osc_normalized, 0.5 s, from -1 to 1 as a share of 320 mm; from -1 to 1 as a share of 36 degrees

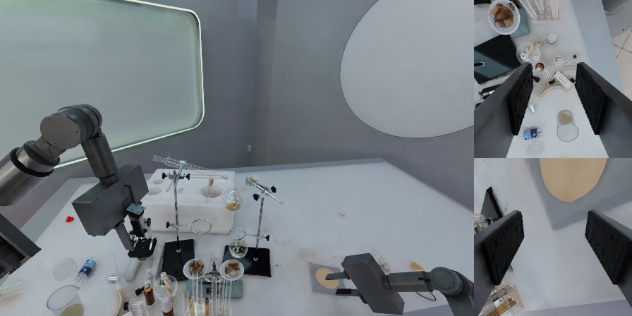R 561 -325 59, 45 53 -72, -44 -57 -69, 50. L 469 273 338, -2 -14 -99, -98 18 0, 35. Base. Camera 49 4 779, 90 2 -44, 3 -100 1

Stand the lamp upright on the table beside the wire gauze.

[0.129, 0.592, 0.103, -0.420, -0.183, 0.226, -0.06, 0.000, 0.000, 0.000, 0.000, 0.000, 0.000, 0.28, 0.000, 0.000, 0.000]
